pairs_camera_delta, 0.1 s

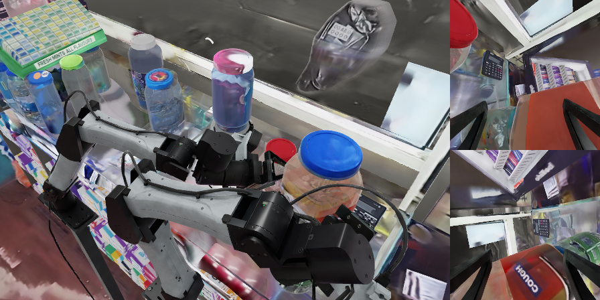R 220 166 568, 74 8 67, -41 84 35, 90. L 125 60 760, 94 8 33, 34 -33 -88, 98. Camera 852, 0 -72 -69

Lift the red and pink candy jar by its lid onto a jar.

R: position x=-9 y=+24 z=-28 rotation rx=-7.5 ry=+9.6 rz=+3.6 grip=-1 | L: position x=-23 y=-28 z=+46 rotation rx=+22.0 ry=-11.0 rz=+1.2 grip=+1
